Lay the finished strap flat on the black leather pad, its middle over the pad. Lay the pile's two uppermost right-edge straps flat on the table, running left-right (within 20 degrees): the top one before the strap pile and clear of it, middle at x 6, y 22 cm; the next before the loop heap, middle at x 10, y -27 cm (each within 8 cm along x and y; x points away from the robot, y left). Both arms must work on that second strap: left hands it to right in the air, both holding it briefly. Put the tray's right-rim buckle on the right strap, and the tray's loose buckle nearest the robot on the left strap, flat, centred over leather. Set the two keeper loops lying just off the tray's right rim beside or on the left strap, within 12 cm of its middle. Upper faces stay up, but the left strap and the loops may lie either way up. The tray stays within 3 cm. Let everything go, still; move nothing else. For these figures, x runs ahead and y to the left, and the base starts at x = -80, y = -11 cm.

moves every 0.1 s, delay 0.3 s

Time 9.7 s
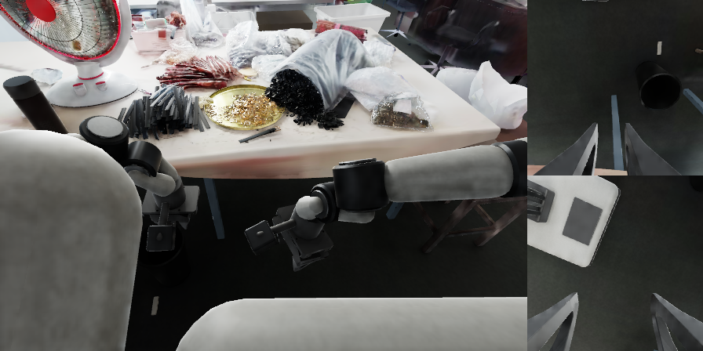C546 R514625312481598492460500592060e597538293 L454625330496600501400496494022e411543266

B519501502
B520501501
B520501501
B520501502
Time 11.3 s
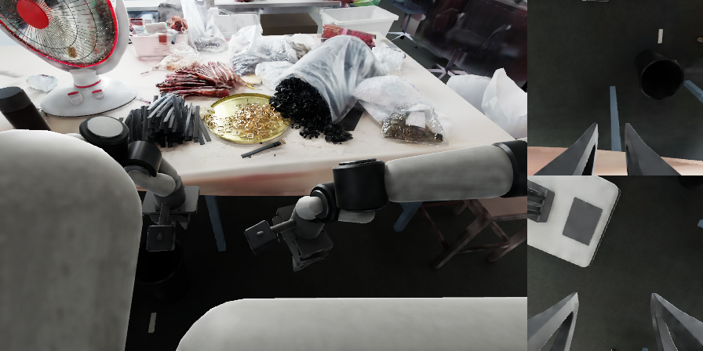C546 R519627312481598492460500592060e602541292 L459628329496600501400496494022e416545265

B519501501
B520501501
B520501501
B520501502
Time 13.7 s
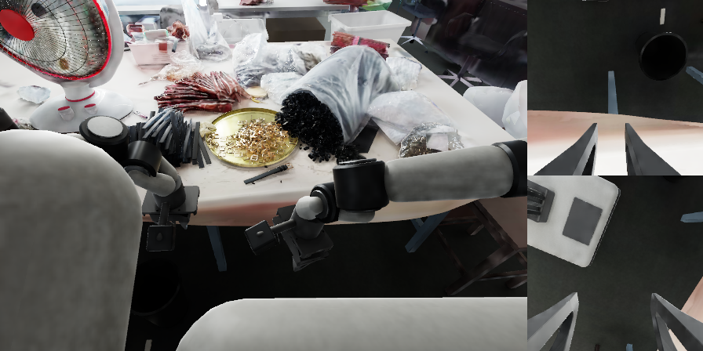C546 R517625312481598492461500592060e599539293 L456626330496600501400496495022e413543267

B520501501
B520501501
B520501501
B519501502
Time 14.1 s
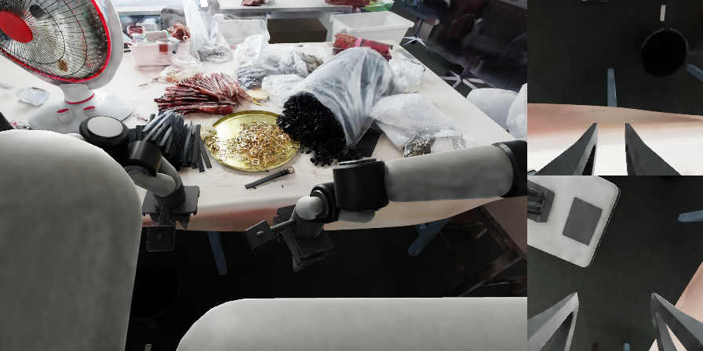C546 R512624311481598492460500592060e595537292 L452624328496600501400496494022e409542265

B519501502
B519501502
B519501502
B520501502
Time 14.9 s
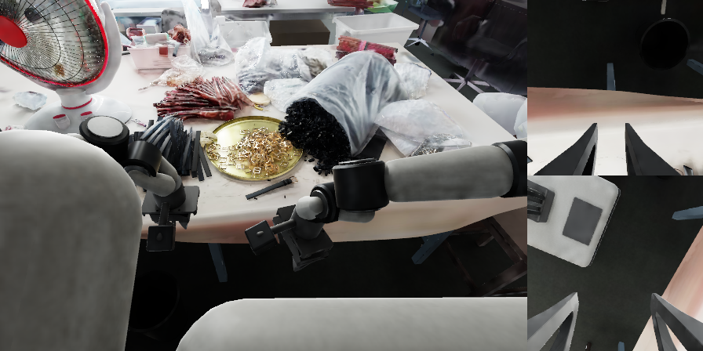C546 R514625314481598492460500592060e596538294 L454625331496600501400496495022e411543268

B519501502
B519501502
B520501502
B520501502
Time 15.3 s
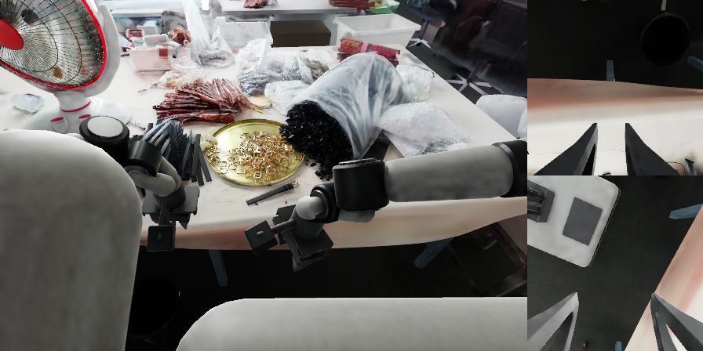C546 R514626313481598492461500592060e596539293 L454627331496600501400496495022e410544268

B520501501
B520501501
B519501502
B519501502
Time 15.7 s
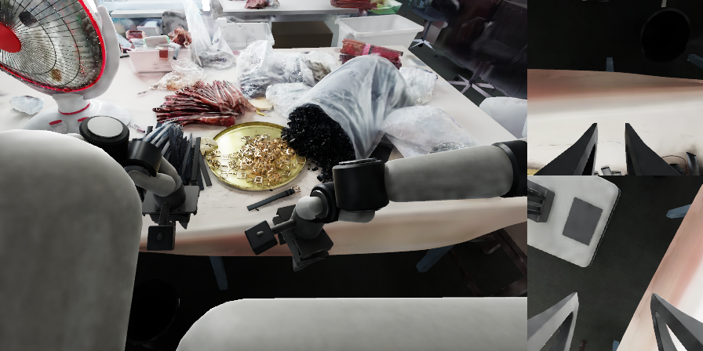C546 R516629315481598491458500591060e598543298 L455630331496600500400496492022e413547267

B519501502
B519501501
B520501501
B520501502
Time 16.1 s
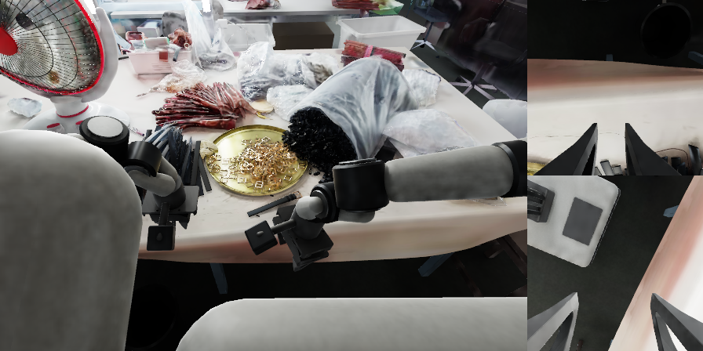C546 R511628316481598492459500591060e594541297 L451628332496600500400496493022e409546269

B520501502
B520502502
B519502501
B519502501
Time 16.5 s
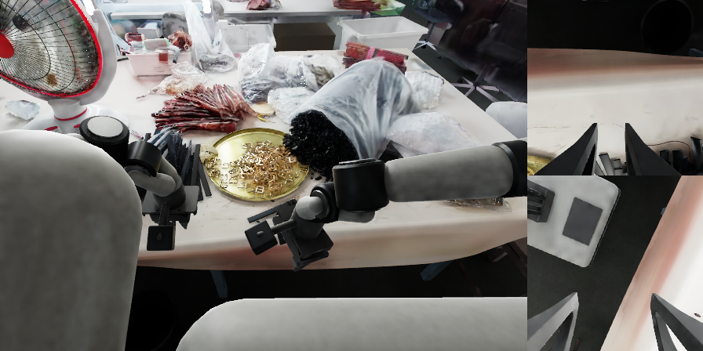C547 R514626313481598492460500591060e597540294 L454627330496600501400496494022e412544266

B519501502
B519501502
B519501502
B520501501
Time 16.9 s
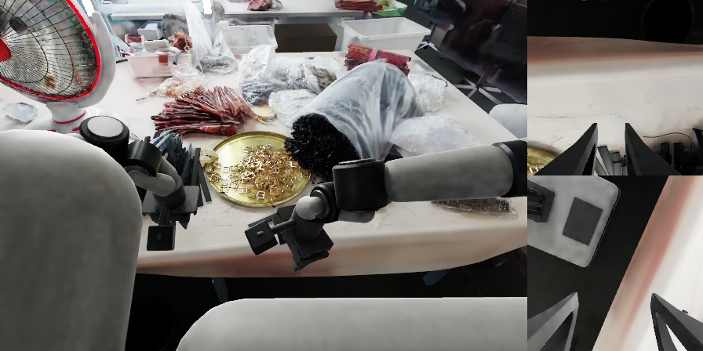C545 R514620314481598492460500592060e597534295 L454621331496600501400496494022e411539268

B520501501
B520501502
B520501502
B519501502
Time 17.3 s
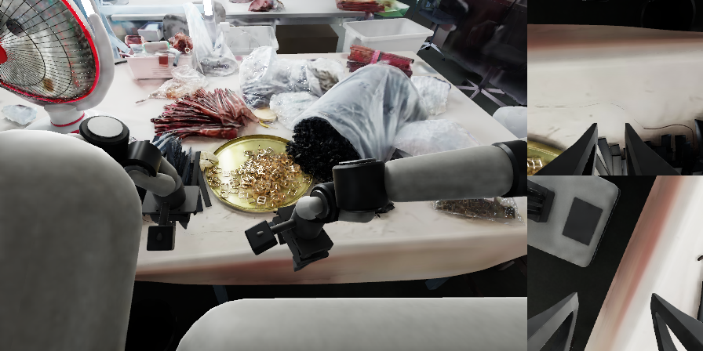C546 R515625312481598492460500592060e598538293 L455625329496600501400496494022e412543266

B519501502
B519501501
B519501501
B520501502
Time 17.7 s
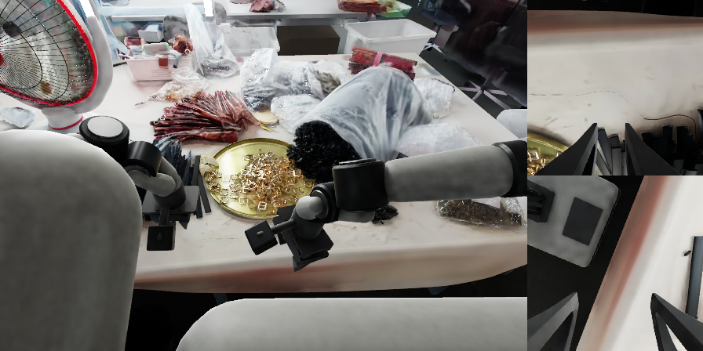C546 R515624315481598492460500591060e598538296 L455625332496600501400496494022e413542268

B520501502
B520502502
B520502502
B519502501
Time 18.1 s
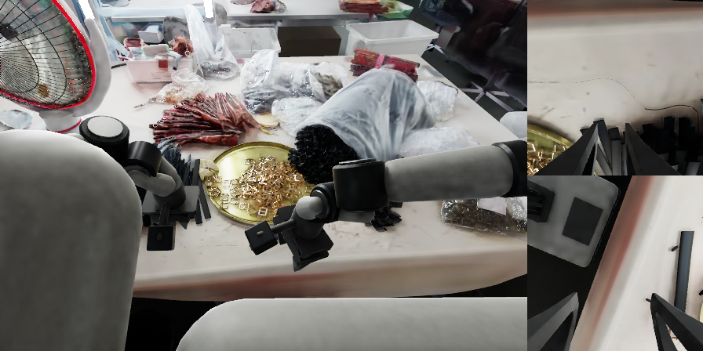C546 R515626314481598492461500592060e597540294 L455627331496600501400496495022e412544268

B519501501
B519501502
B519501502
B520501502
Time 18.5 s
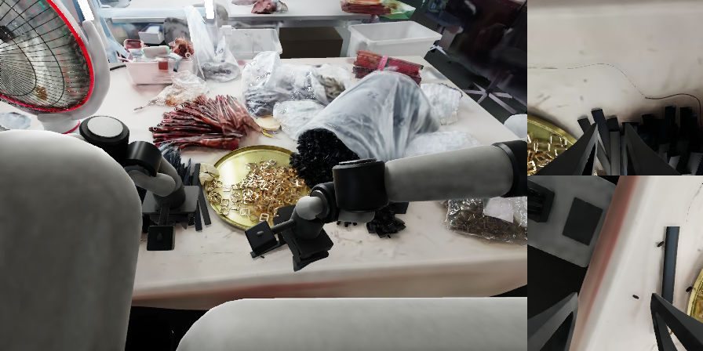C547 R512627308481598492460500592060e594541289 L452628326496600501400496495022e409546262

B520501501
B520501501
B520501502
B519501502
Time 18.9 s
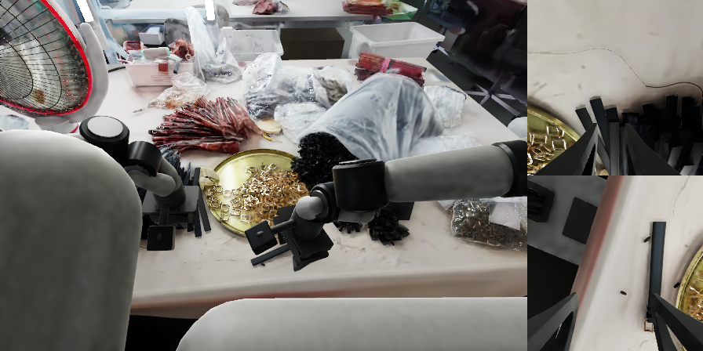C546 R515626313481598492461500592060e597539294 L455626331496600501400496495022e412544268

B519501502
B519501502
B519501501
B520501501
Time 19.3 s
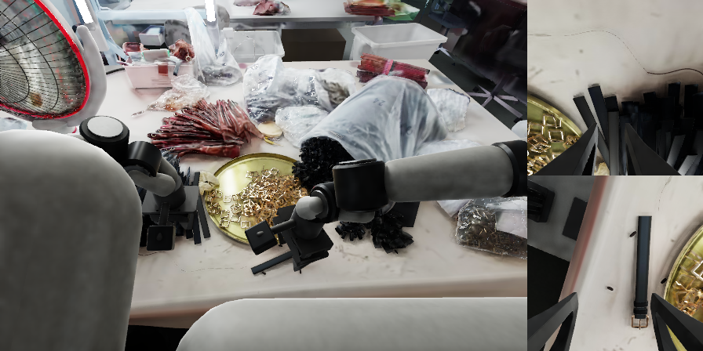C546 R513626308481598492462500592060e595540287 L453627326496600501400496496022e409544263

B520501502
B520501502
B519501502
B519502501
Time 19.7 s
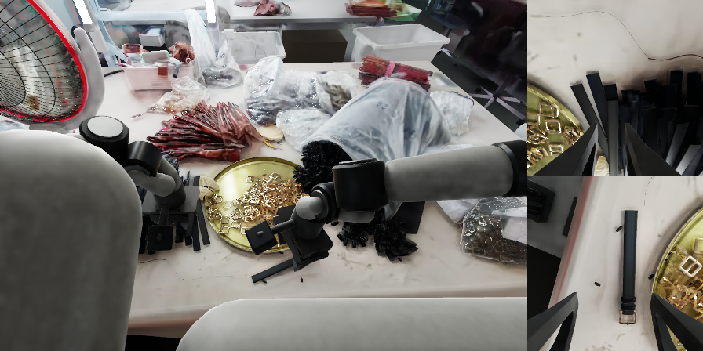C546 R515624316481598492460500592060e597538297 L455625333496600501400496494022e412542270

B519502501
B519502502
B515501501
B510501501
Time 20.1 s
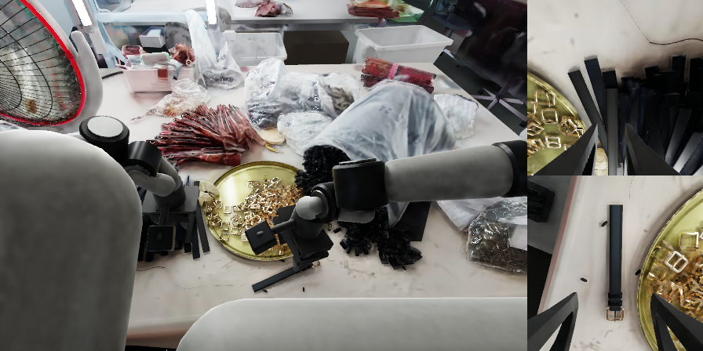C546 R515624314481598492461500592060e597538294 L454625331496600501400496495022e411543268

B505500501
hold
hold
hold
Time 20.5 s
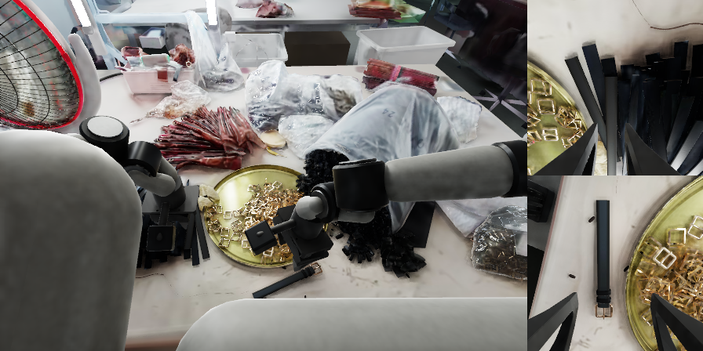C546 R517627315481598492462500592060e599540294 L457627333496600501400496496022e413545270

R497505495501501496486 L500507505
R493511490503501492486 L500514510
R488517485504499490477 L501520512
R487516487504499491486 L502519511
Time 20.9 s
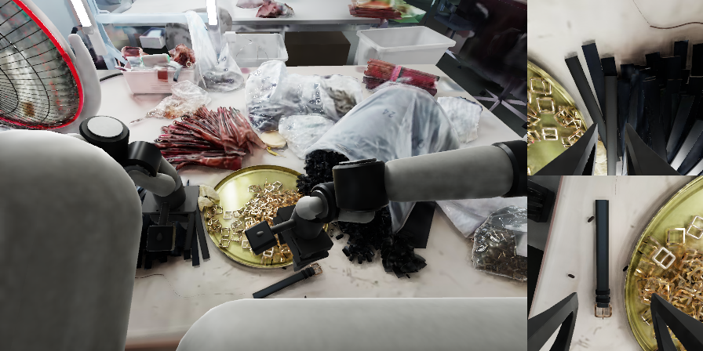C546 R517627314482598493462500593057e598541295 L457628333496600501400496496022e413546270

R488515488503499493492 L501517510500500500500
R491511491502499495500 L501511507
R495510495 L502508505
R497510498 L501506503
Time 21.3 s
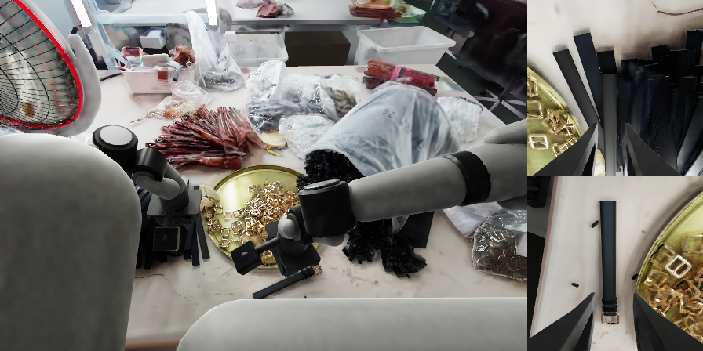C546 R514633310495600497463500593031e589546300 L456635337496600500400496496022e415552273

R499510497501501499500 L501506502
R499509497 L501505501
R498508497 L501504502
R500508498 L501505502
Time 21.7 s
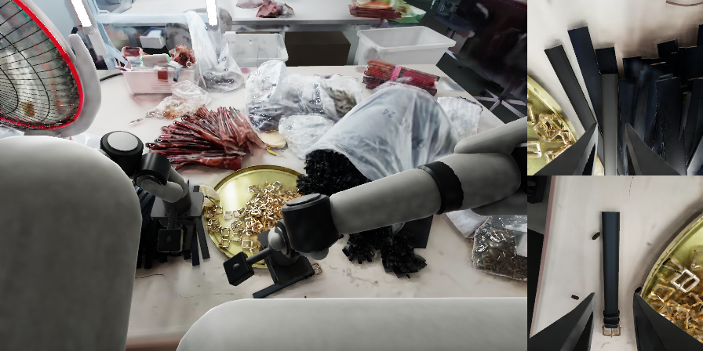C546 R512637309498600499462500593031e584549302 L456639338495600500400495496022e417556274

R499508497500499499500 L501505502
R499506497e494501502 L501503501
R498502498
R499500498 L501498502
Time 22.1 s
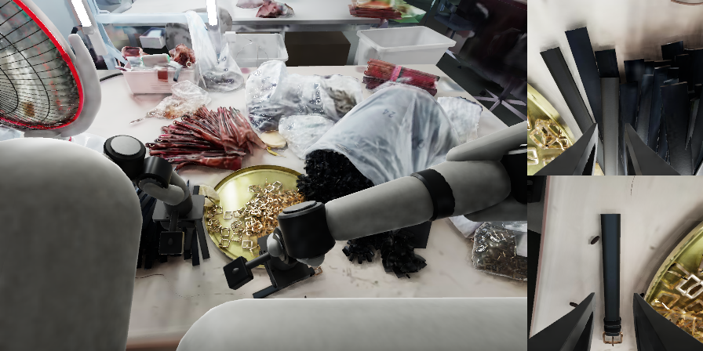C546 R512640308500600500463500593031e583552302 L456641338495600500400495496022e417558274

L501498502
hold
hold
hold
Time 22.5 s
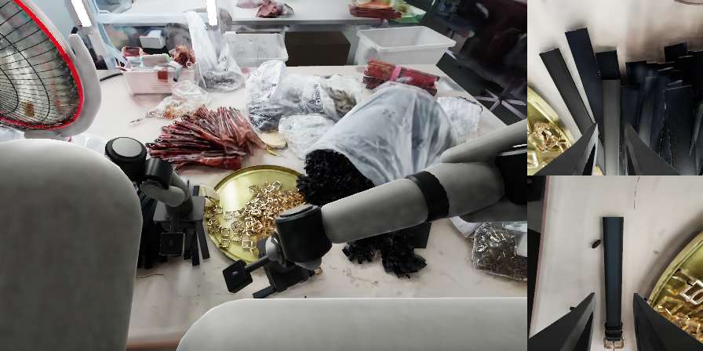C546 R512641308500600500463500593031e582553303 L457642338495600500400495496022e417559274

R500505498 L499503504500499500500
R499511498 L499508507
R499513498 L500510508500498500500
R498511497 L502508504
R498510498 L501509501
R498510499 L500510500
R498509498 L500510499
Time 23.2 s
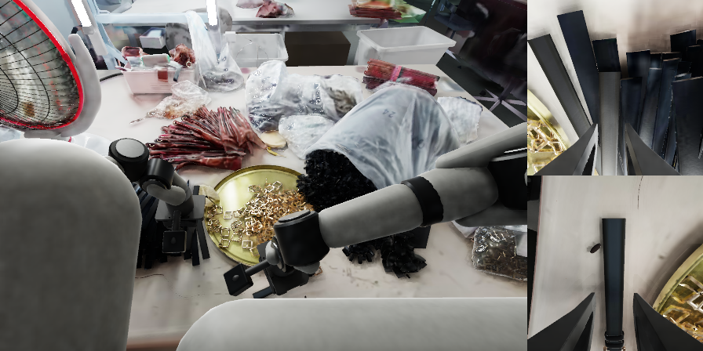C546 R512645308501600500463500593031e581555303 L456645341495600500400495494022e419561276

R498507499 L498510497
R498507499 L497509497
R499507498 L497508497
R499507498 L497508497
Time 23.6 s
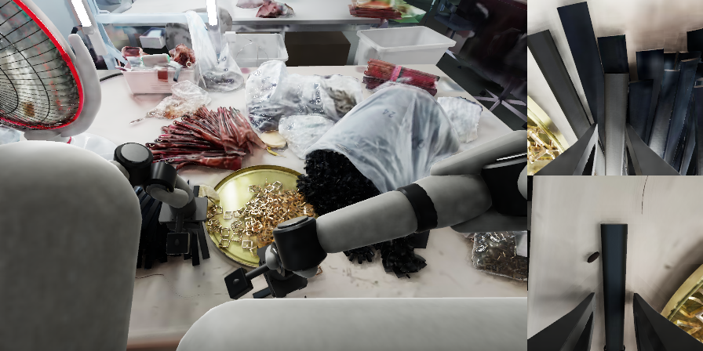C546 R512648308501600500463500593031e580557302 L457648342496600501400496494022e420564276

R499505498 L497507496
R499503498 L497506496
R499500498 L497506496
R499497498 L497506496
